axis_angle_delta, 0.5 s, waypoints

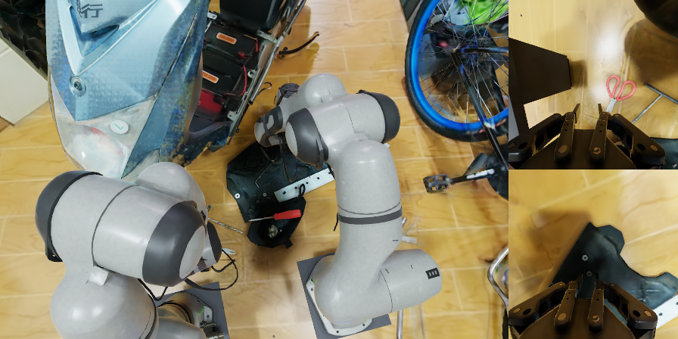R 569 -234 46, -1 -1 -100, -50 -87 1, 29. L 152 141 131, -33 2 -95, 94 -8 -33, 40. Camera 87 -4 1212, 30 -7 -95, -23 -97 0

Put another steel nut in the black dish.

right position: 0.1 0.0 -2.6; rotation: 0.36 -0.75 -0.56 1.0; gripper: 2.9
left rotation: -0.20 0.32 -0.93 0.1; gripper: 4.0
